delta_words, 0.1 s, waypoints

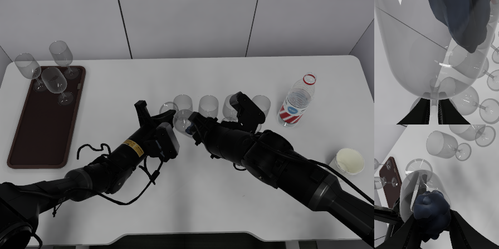R 26 610 304, -43 72 54, 65 66 -36, 27. L -41 678 384, 56 27 78, 31 81 -50, 7. Camera 866, 0 88 47, 100 0 0

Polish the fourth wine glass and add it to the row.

R left 1 up 1 away 1 tipaway 21 ccw 34 tipright 26 close 27 L right 0 tipaway 0 close 7
